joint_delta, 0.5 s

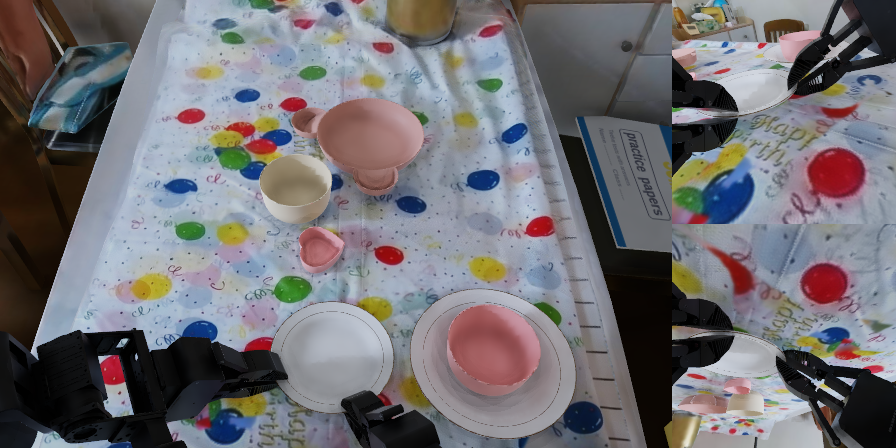R joints 58 -44 -15 -141 53 0 24, 298 -230 26, 70 38 -60, 57 21 80, 5. L joints -34 35 -73 -120 -56 10 -41, 343 -131 26, 36 -72 -59, -21 56 -80, 7. Camera 16 -203 699, 64 0 -77, 0 -100 0

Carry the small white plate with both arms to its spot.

R500501501500508501501513 L500499500504501494502513
